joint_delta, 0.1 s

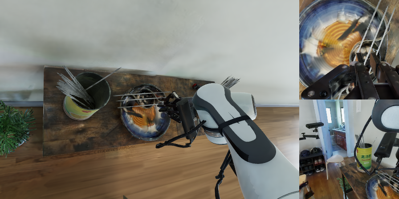R joints -13 19 -16 -116 35 130 10, 557 -219 164, 17 31 -93, 86 41 30, 19. Camera 447 197 769, 20 -51 -84, -12 -86 49

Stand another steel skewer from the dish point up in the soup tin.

R552602454577437544752499
